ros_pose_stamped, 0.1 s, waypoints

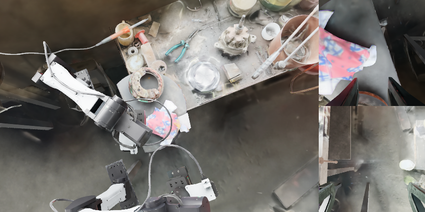R 274 -277 310, 50 -1 -87, -1 -100 1, 98. L 187 -18 263, 21 -8 -97, -91 35 -23, 41. Camera 237 -91 1084, 5 12 -99, 92 -39 0
right_pose: {position: {x: 0.2740, y: -0.2767, z: 0.3104}, orientation: {x: 0.966, y: -0.001, z: 0.258, w: 0.006}}
right_gripper: {position: 0.0982}
left_pose: {position: {x: 0.1866, y: -0.0176, z: 0.2626}, orientation: {x: -0.561, y: 0.820, z: -0.093, w: 0.065}}
left_gripper: {position: 0.0406}

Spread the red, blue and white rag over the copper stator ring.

right_pose: {position: {x: 0.2741, y: -0.2767, z: 0.3105}, orientation: {x: 0.966, y: -0.001, z: 0.258, w: 0.006}}
left_pose: {position: {x: 0.1869, y: -0.0221, z: 0.2466}, orientation: {x: -0.563, y: 0.822, z: -0.074, w: 0.053}}
left_gripper: {position: 0.0396}
